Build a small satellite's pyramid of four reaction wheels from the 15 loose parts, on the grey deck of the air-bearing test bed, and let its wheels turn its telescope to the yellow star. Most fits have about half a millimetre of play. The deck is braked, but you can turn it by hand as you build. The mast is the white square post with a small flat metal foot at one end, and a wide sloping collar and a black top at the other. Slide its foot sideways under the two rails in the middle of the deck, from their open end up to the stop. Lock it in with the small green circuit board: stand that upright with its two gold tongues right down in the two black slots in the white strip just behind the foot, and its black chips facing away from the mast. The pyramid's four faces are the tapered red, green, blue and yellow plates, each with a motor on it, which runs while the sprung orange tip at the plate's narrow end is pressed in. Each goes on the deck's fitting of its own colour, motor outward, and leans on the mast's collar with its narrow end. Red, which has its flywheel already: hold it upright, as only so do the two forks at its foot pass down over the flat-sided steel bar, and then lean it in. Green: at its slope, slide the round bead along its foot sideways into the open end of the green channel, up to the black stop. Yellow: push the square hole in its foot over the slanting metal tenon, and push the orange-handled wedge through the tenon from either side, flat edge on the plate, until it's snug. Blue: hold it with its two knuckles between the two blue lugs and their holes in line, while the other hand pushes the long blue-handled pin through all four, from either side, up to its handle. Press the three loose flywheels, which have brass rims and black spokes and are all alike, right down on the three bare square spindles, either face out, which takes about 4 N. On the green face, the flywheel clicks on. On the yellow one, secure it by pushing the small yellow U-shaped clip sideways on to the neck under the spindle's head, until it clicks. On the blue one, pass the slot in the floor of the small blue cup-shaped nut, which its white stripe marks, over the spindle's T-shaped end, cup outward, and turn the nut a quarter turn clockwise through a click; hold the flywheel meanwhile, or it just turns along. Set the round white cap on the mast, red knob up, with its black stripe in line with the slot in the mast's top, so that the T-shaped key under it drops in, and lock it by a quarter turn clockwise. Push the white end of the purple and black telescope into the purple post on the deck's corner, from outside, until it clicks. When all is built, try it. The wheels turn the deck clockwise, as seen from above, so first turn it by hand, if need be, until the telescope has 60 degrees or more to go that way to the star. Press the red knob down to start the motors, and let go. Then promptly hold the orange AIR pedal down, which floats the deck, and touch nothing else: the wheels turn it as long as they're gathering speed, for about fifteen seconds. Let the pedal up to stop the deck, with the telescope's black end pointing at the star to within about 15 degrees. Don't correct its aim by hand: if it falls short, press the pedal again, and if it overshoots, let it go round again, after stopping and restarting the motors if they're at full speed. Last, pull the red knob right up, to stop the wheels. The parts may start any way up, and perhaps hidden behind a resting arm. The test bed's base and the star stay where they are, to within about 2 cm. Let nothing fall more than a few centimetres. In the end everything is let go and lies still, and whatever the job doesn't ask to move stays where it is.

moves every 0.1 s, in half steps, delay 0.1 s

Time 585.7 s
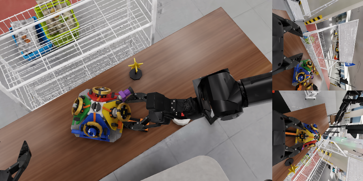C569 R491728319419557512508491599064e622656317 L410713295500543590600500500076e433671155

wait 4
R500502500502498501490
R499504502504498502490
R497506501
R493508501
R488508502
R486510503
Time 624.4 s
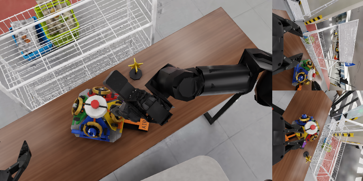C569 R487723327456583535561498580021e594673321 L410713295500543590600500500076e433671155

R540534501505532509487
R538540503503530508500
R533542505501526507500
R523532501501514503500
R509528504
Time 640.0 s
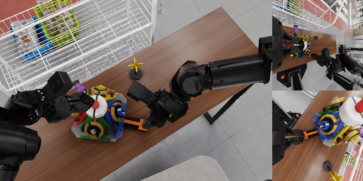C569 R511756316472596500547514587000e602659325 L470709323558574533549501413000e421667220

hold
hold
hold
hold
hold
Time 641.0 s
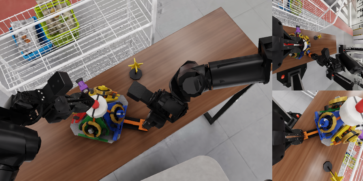C569 R511756316472596500547514587000e602659325 L470709323558574533549501413000e421667220

hold
hold
hold
hold
hold
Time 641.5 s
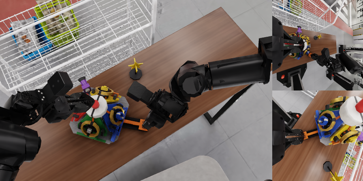C569 R511756316472596500547514587000e602659325 L470709323558574533549501413000e421667220

hold
hold
hold
hold
hold
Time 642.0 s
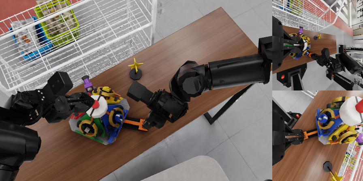C569 R511756316472596500547514587000e602659325 L470709323558574533549501413000e421667220

hold
hold
hold
hold
hold
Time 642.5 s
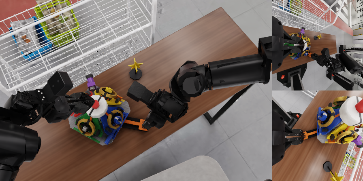C569 R511756316472596500547514587000e602659325 L470709323558574533549501413000e421667220

hold
hold
hold
hold
hold
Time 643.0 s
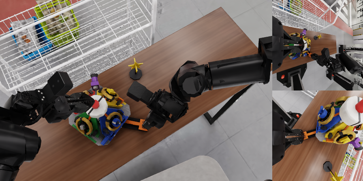C569 R511756316472596500547514587000e602659325 L470709323558574533549501413000e421667220

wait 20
R501480498
R501458498
R497466503
R495484507
R498494506
R498494506
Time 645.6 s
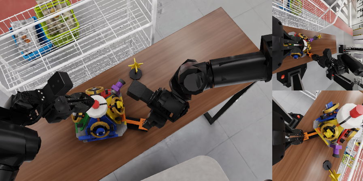C569 R512752315473596499547514587000e603658325 L470709323558574533549501413000e421667220

R498494506
R498494506
R498496506
R498498504
hold
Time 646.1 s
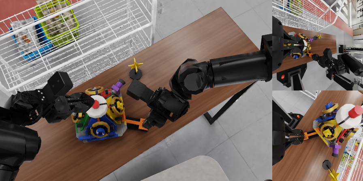C569 R512751315473596499547514587000e603657325 L470709323558574533549501413000e421667220

hold
hold
hold
hold
hold
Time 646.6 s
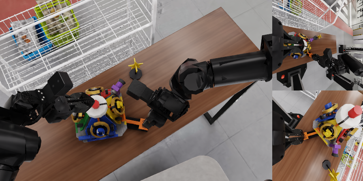C569 R512751316472596500547514587000e603657325 L470709323558574533549501413000e421667220

hold
hold
hold
hold
hold
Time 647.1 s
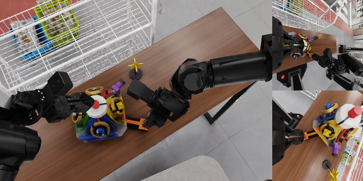C569 R511751316472596500547514587000e603657325 L470709323558574533549501413000e421667220

hold
hold
hold
hold
hold
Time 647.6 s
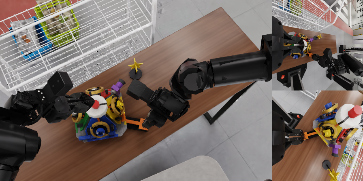C569 R511751316472596500547514587000e603657325 L470709323558574533549501413000e421667220

hold
hold
hold
hold
hold
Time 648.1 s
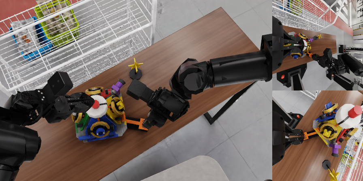C569 R512751316472596500547514587000e603657325 L470709323558574533549501413000e421667220

hold
hold
R503480499 L500502500500504500540
R506460500 L500504500500510500540
R506450502 L499508502498512499535
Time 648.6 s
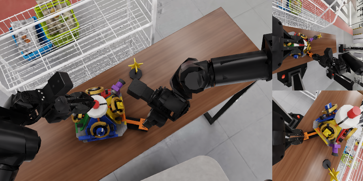C569 R512748316473596499547514587000e604656325 L470709323559574532547501412015e421667220

R506450500 L504508502498514499517
R506450500500500500540 L501506503500514500506
R504450500500500500540 L501506503500514500500
R504452502502498501540 L501508503500512500500
R504458500502498501525 L502506501500512500500
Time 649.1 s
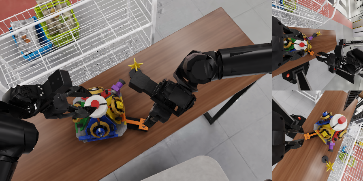C569 R514736316473596499548514587030e606651326 L471711323562574525537500407041e421666223

R503470499500500500514 L500504500500508500500
R501488498500500500506 L499504502500508500500
R500498500 L502506501500512500500
L502508501500514500500
L502508501500514500500
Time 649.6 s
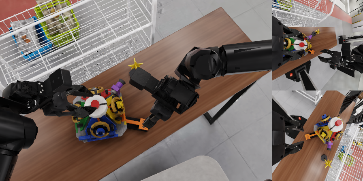C569 R514731316472596499547514587048e607649326 L471712323564574519528500404041e423666226

L501508503500512500500
L501510503500512500500
L500514500500508500500
L498518499
L498518499
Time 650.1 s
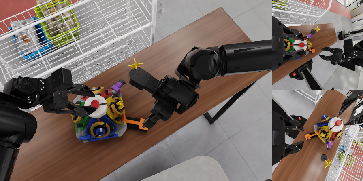C569 R514731316472596500547514587048e607649326 L471714324566574513519500402041e424667229

L500516500
L502514501
L503516499
L503516499
L500510500500500500469
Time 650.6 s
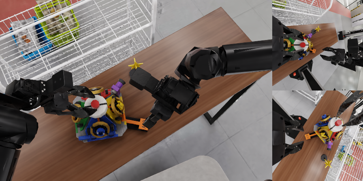C569 R514731316472596500547514587048e607649326 L471717323566574513519500402041e425668229

L500504500500500500469
L502502501500500500475
L502502501500500500485
L500502500500500500485
L501502498500500500485
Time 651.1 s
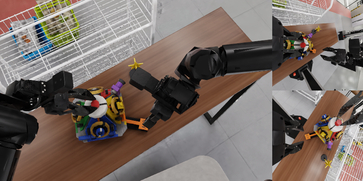C569 R514731316472596500547514587048e607649326 L471718324566574513519500402026e425668229

hold
hold
hold
hold
hold
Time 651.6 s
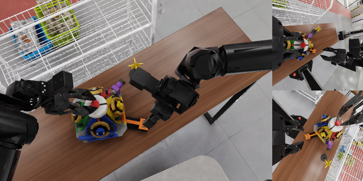C569 R514731316472596500547514587048e607649326 L471718324566574513519500402026e425668229

L500496500
L500492500
L500486500
L500482500
L500484500
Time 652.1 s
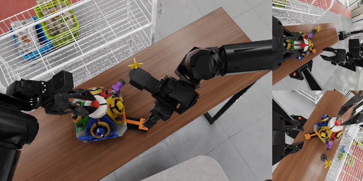C569 R514731316472596500547514587048e607649326 L471718323566574513520500402026e425668229

L501488503
L501490503
L499490502
L499490502
L501490503
